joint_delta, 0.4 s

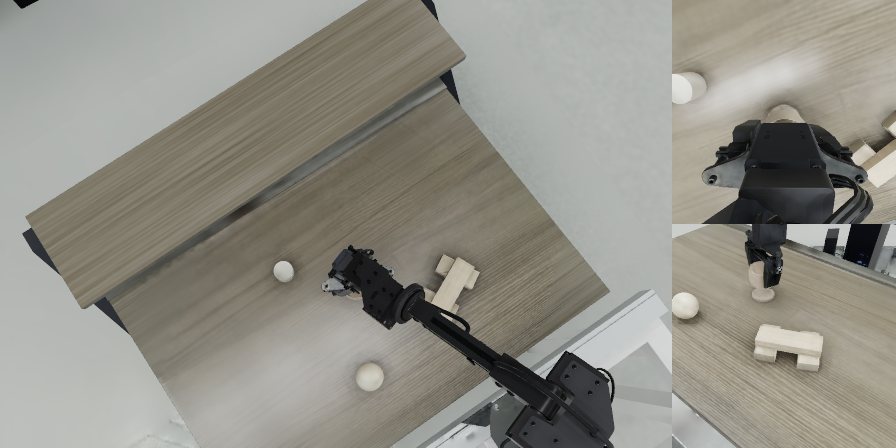R joints 19 20 7 -2 63 39, 337 115 47, 0 -1 -100, -33 -94 2, 47. Camera 284 185 934, 16 -10 -98, -53 -85 0

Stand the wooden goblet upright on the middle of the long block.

R473406538500547520494
